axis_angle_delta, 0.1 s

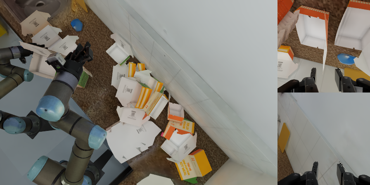R 654 12 792, 78 41 -47, 61 -66 44, 36. L 541 513 230, 74 -24 -62, 10 96 -25, 36. Camera 564 -340 1495, 11 9 -99, 62 -78 0

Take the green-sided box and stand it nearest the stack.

done
